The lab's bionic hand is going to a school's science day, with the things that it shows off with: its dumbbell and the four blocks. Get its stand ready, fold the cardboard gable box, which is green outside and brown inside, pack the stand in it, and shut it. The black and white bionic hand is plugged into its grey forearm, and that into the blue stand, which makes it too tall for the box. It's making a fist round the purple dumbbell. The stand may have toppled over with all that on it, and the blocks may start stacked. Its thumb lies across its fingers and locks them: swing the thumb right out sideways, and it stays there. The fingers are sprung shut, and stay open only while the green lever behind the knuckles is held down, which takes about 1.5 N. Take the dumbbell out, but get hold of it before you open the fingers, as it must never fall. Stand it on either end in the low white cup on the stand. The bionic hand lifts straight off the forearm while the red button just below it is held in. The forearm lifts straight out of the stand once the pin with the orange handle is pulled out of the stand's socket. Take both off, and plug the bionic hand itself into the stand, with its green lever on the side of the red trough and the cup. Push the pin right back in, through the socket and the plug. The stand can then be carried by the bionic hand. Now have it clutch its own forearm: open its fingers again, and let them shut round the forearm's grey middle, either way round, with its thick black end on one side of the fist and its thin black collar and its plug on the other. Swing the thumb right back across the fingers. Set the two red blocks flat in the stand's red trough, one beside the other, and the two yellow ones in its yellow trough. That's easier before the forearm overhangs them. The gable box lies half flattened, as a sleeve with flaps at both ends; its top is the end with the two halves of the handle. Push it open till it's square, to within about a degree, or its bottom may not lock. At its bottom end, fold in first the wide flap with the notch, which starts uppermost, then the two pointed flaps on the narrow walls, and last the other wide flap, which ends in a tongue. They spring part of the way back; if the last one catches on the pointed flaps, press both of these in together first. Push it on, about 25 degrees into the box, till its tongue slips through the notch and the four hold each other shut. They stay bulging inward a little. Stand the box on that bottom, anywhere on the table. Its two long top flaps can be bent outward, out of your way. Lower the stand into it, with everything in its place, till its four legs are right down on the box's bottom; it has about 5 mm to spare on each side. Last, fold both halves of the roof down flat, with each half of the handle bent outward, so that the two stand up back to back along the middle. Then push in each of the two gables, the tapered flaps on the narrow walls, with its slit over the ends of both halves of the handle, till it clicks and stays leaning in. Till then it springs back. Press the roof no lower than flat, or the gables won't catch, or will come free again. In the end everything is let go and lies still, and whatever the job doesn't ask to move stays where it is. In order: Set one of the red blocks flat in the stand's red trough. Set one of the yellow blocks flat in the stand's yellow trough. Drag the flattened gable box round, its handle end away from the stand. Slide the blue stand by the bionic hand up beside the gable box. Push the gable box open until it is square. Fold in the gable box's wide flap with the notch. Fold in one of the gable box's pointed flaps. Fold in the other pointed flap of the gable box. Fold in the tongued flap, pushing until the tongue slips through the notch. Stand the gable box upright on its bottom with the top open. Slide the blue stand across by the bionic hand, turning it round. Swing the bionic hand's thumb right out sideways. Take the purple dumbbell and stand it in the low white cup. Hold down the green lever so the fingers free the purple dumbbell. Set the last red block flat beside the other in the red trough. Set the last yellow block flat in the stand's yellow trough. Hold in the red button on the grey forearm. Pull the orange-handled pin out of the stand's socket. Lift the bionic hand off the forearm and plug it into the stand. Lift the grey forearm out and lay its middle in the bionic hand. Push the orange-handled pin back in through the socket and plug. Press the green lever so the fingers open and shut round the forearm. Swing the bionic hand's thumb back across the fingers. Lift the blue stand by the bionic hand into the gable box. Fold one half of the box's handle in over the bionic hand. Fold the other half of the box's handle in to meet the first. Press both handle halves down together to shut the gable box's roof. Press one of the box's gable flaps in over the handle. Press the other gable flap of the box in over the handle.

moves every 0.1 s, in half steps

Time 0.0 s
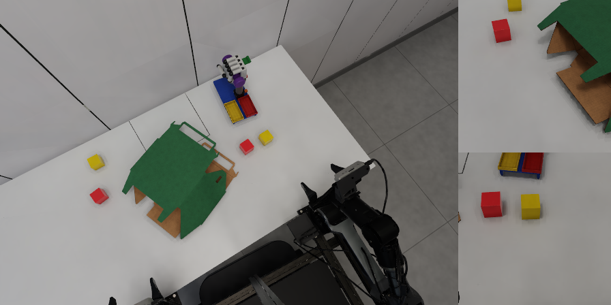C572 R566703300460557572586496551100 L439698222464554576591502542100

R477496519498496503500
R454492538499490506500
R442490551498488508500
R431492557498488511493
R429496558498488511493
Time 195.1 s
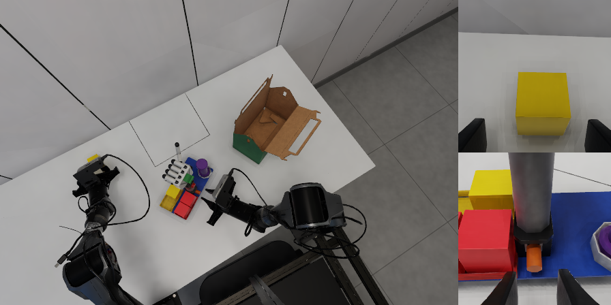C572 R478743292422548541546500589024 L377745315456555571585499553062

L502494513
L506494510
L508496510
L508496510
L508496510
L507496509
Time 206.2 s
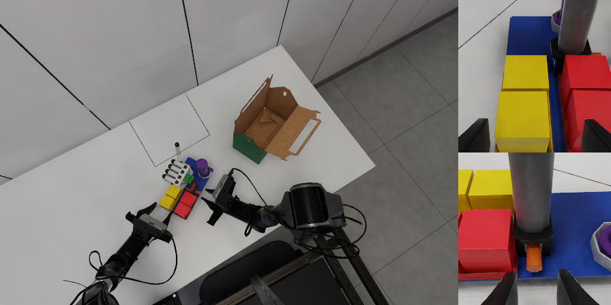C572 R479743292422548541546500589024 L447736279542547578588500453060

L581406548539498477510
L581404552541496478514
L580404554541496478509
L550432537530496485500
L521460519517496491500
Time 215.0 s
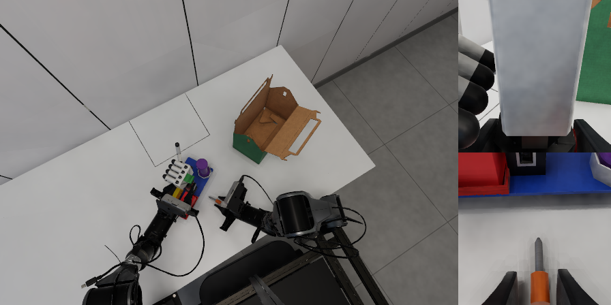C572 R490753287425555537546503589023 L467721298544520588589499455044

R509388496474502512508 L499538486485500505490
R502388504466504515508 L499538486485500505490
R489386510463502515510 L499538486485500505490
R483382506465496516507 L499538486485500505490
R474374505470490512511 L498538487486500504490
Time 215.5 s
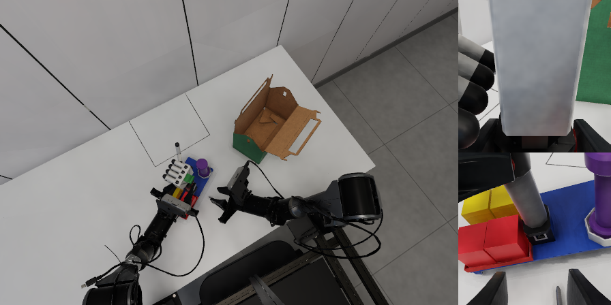C572 R488728290419552527547529584039 L467721298544520588589499455044

R470370503476488509508 L498538487485500505490
R466374506484484495513 L499538486485500505490
R464376506489480487510 L499538486486500504490
R464388506498478471515 L499538486485500505490
R465402507506480462510 L498538487485500505490
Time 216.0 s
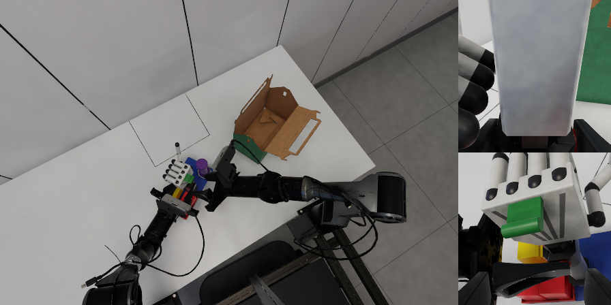C572 R477701292419557512538536585061 L467721298544520588589499455044

R475432515514486453512 L499538486485500505490
R479460520516492449508 L499538486486500504490
R485486514515496451511 L499538486486500504490
R491498511514498457507 L499538486485500505490
R494502506511500465500 L499538486485500505490
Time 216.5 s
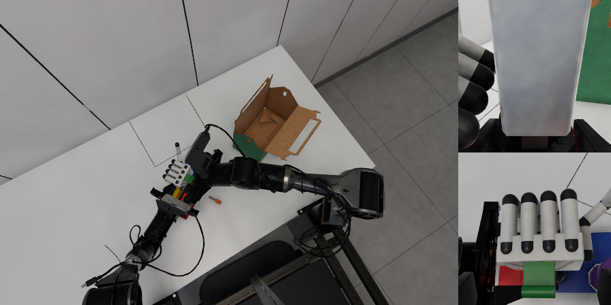C572 R471693296438577516542516589077 L467721298544520588589499455044

R497502501508500475500 L499538486485500505490
R496502500507500476507 L499538486485500505490
R496504500510502476507 L499538486486500504490
R493504500511502474500 L499538486486500504490
R496504500510504476500 L498538487485500505490
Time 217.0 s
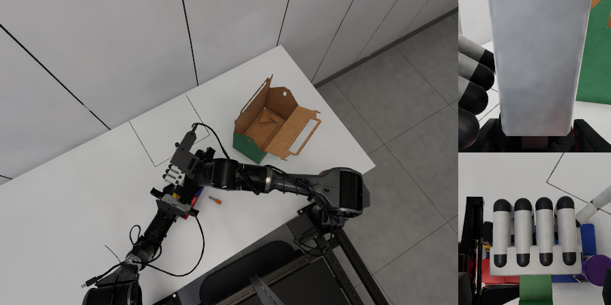C572 R468694297451584521545504589084 L467721298544520588589499455044

R501502498506502482500 L499538486485500505490
R506500497503500490500 L499538486485500505490
R508500495 L499538486485500505490
R506498494 L499538486485500505490
R506498494 L499538486485500505490
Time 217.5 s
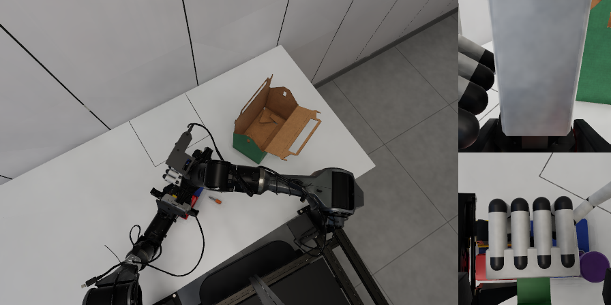C572 R468694297455586523546500589084 L467721298544520588589499455044

R505498496 L499538486486500504490
R502498497 L499538486486500504490
L499538486485500505490
L499538486485500505490
L499538486485500505490
L499538486485500505490
R494508503 L499538486486500504490
R485518505501498503500 L501538487486500504490
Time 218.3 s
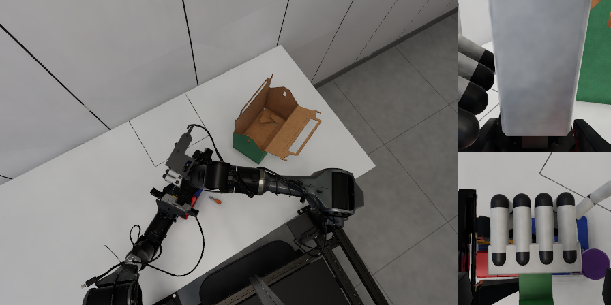C572 R469694297456587523545499589084 L467721298544520588589499455044

R480526507 L499538486485500505490
R479532508 L499538486485500505490
R481534509 L501538487485502505490
R486526508 L501538487485500505490
R488522509 L498538487486500504490
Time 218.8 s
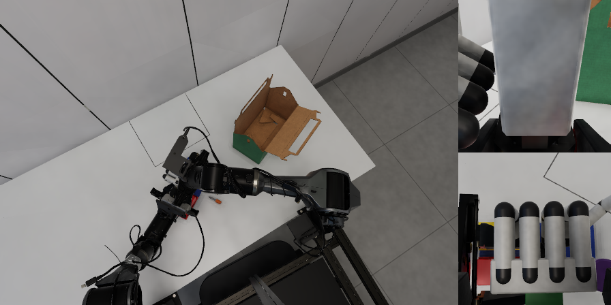C572 R466698297455586523544500590084 L467721298544520588589499455044

R489522510 L499538486485500505490
R489524510 L499538486485500505490
R488526512 L499538486485500505490
R490524513 L499538486485500505490
R493518512 L499538486485500505490
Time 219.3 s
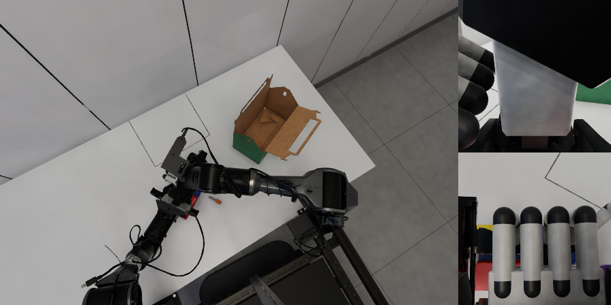C572 R464701297455586523544500590084 L467721298544520588589499455044

R495514509 L499538486486500504490
R498510508 L499538486486500504490
R498510508 L499538486485500505490
R498510508 L501538487485500505490
R496510507 L501538487485500505490
R497508505 L499538486485500505490
